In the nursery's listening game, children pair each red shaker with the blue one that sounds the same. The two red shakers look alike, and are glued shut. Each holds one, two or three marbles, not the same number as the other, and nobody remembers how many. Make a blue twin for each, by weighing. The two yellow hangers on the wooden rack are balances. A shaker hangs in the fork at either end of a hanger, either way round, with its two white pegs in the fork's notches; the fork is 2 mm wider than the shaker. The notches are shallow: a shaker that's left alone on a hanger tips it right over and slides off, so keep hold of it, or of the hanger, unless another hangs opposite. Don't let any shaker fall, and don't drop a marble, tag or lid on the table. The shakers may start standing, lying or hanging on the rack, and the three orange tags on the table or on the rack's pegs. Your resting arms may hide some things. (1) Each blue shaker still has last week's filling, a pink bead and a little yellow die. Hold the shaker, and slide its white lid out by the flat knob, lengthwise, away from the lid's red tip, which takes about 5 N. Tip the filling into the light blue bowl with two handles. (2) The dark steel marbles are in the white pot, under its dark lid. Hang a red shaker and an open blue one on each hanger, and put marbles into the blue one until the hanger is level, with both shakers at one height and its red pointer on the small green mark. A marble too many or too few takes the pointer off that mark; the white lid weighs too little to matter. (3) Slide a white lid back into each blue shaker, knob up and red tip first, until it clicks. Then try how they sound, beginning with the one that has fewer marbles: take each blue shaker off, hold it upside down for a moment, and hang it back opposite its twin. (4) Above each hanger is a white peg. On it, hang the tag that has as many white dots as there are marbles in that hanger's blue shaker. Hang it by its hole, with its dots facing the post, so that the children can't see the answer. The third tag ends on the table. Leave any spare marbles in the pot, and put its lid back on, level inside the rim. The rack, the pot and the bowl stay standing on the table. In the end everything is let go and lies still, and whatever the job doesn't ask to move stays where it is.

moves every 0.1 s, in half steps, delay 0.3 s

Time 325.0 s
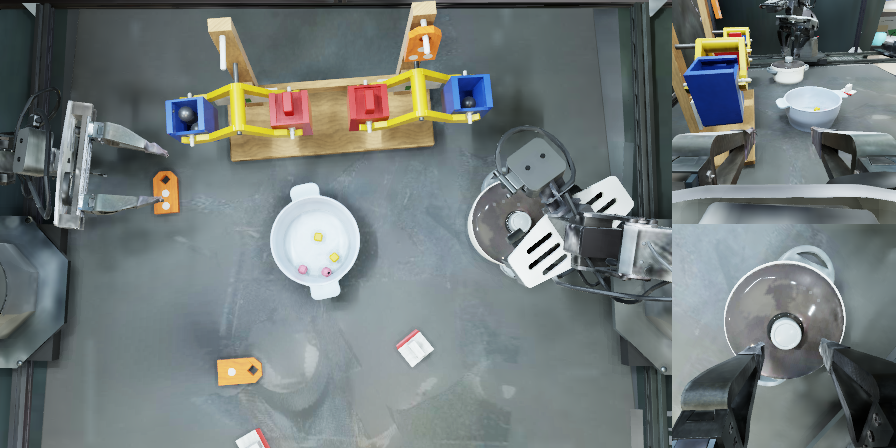C583 R564690272487597522579497561045 L449685286597521489511498599049

R482480490489478517500 L517510428503530518500
R479486490490472518500 L515510429504528517500
R478494486493466515500 L517510430507530516500
R476498482497462513500 L517510433507530516500
R471500481498460512500 L516508435507530516500
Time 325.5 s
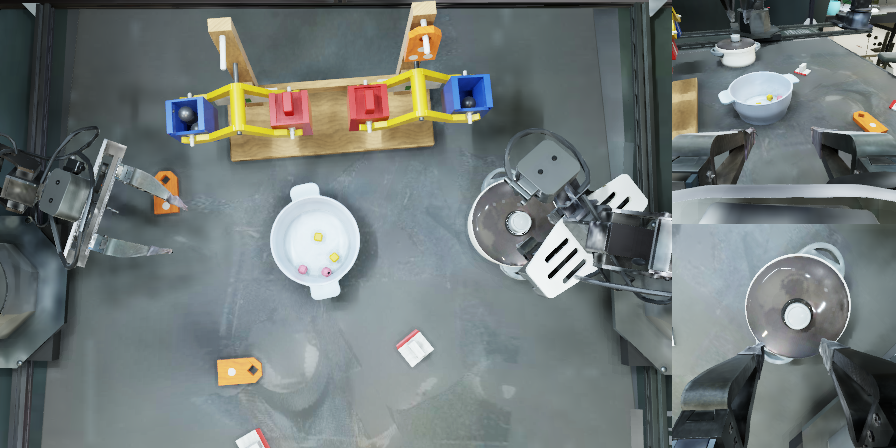C583 R563683269479597515572505570045 L453687270588536469533500594049

R471500481499460510500 L517504436508530515500
R470502483502460510500 L519504435510528513500
R469506481502460510500 L520502436511528512500
R467506480502460510500 L522502434511528512500
R467508477504460508500 L523502436512528510500
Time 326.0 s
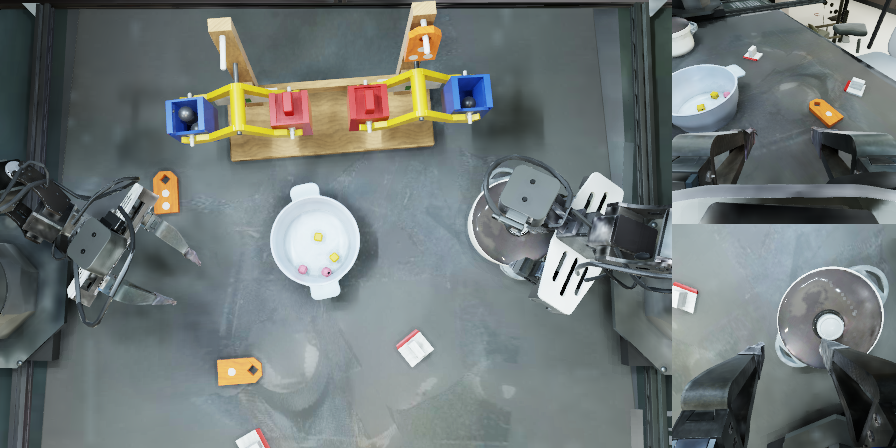C583 R558683265468594505544511589045 L455690253573549452554503584049

R465508473504460508500 L525502437513526509500
R462508470504458508500 L526502435513526509500
R461508469504458508500 L529504435512524508500
R456506468504458511500 L530506434512522508500
R452506467504458511500 L532508435512520508500
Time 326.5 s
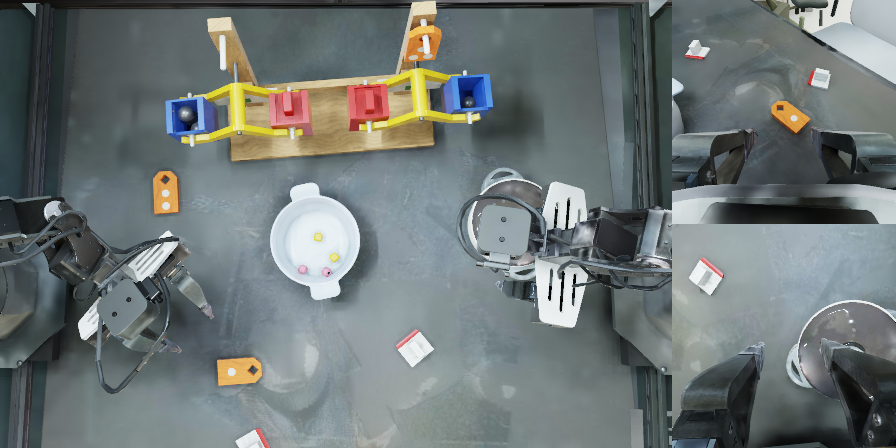C583 R553685261463593497516510598045 L457692239557559443569503572049

R452506464504460511500 L533508433513520506500
R450508460504460511500 L536508433515518504500
R448510456504458511500 L537508434513516503500
R448512453502460510500 L539510436513514500500
R452512454502464510500 L538510440511512499500
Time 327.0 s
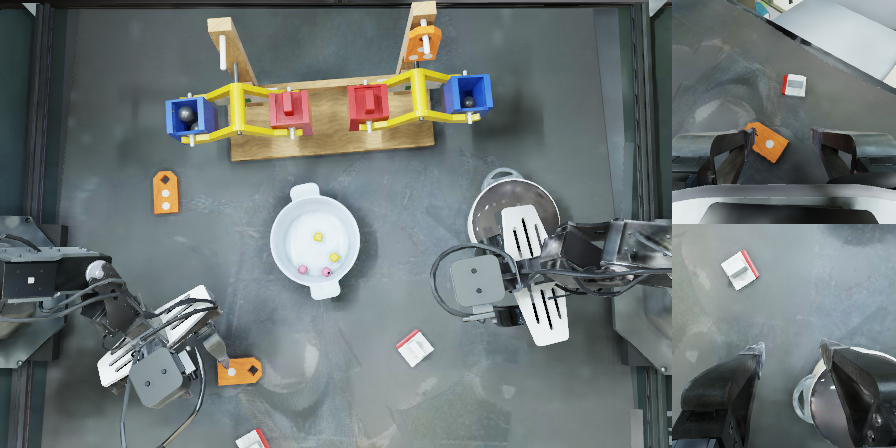C583 R546689253461591486477506597045 L461695223540569440581503558049

R462508465501474508500 L532506456507508498500
R466506472500480506500 L527504465505504497500
R469506474500484506500 L525502474504502498500
R471502475500486506500 L523500473504502498500
R474500478500488506500 L522498477
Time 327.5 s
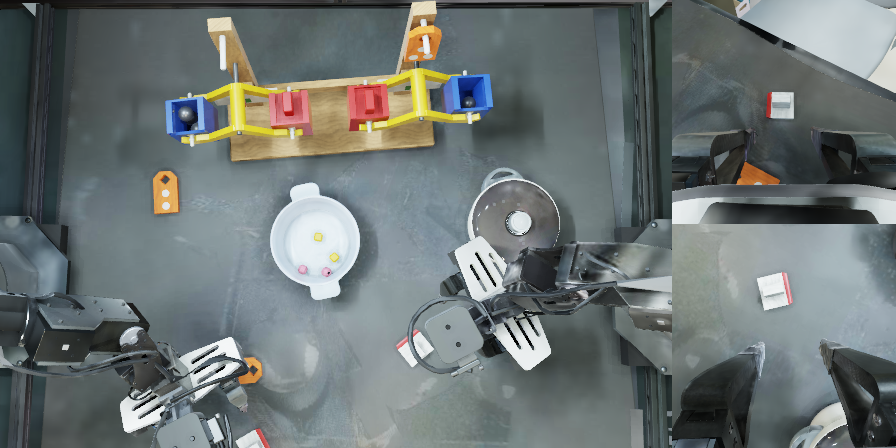C583 R539693244463590477450502587045 L465698211532575442587501550049

R479498488500492506500 L520494483
R481498489499494504500 L518494489
R479496490499494504500 L518492491
R479496488499494504500 L516492493
R479496488500492506500 L515490494
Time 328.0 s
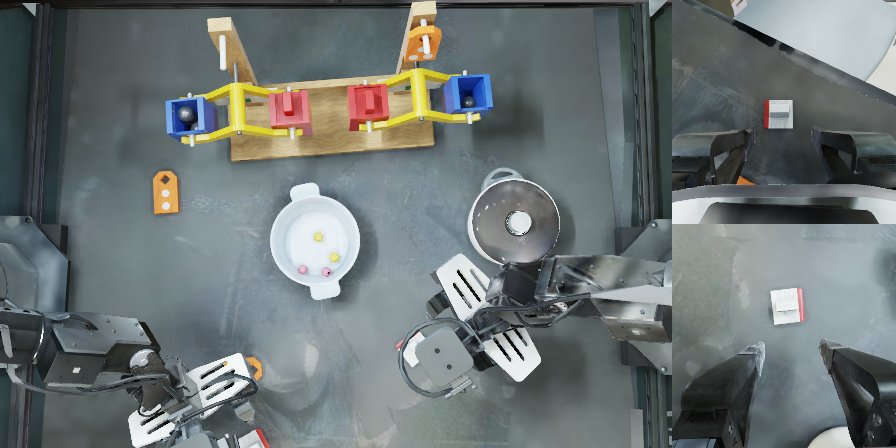C583 R536696239465590474442501581045 L467700207531576443587501549049

R480498486500492506500 L516490493
R484496491499496504500 L515490494
R485492496 L516490493
R486490498 L514492493
R484490500 L514490493
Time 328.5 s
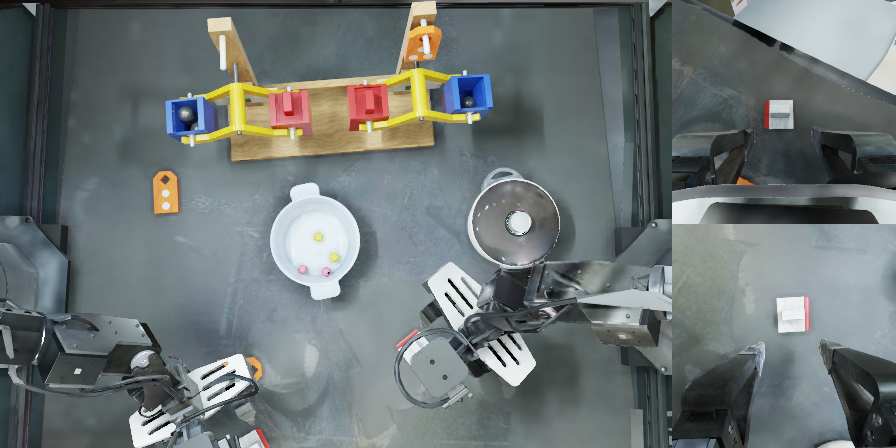C583 R535697237466590472438500578045 L467700207531577444587501549049

R487490500 L515490494
R487492500 L515492494
R487490500 L515490494
R487490500 L515490494
R487490500 L515490494
R487490500 L514492493
R487490500 L515490494
R489492501 L510494495
R494496500 L510494495
R496498502 L510494495
L510494495
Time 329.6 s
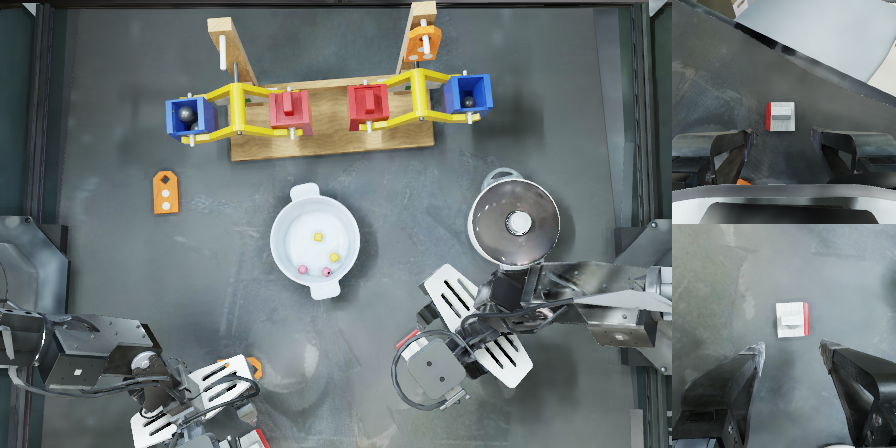C583 R534697236465589471437500578045 L468699207531576443587500549049

L510494495
L510494495
L507496498
hold
hold
hold
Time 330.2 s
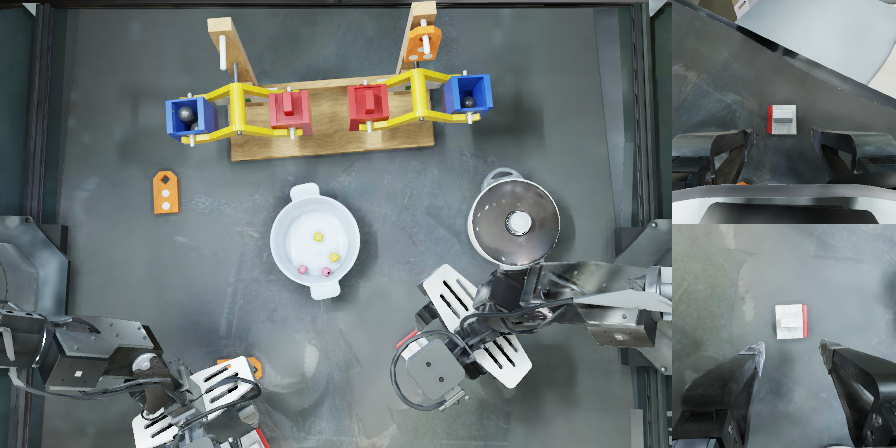C583 R534696236465589471437500578045 L469699207532576443587500549049

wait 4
R495514496 L505512491
R489528491 L510524482501502498500
R488534490 L511530475
R489532485500500503500 L509528477
R490526487 L507522482
R496524489 L506516487
R502522488 L506514487
